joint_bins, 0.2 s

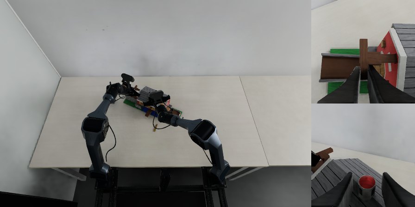R joints 48 116 -71 53 -34 -38, 458 33 180, 92 29 -27, 30 -95 0, 37. L joints -10 113 -88 -22 36 31, 500 166 155, 53 -31 -79, -47 -88 3, 10. Camera -170 17 1070, 53 0 -85, -1 -100 -1

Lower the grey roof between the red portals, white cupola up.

130 120 133 135 129 121 98 128 128 128 128 128 128 17
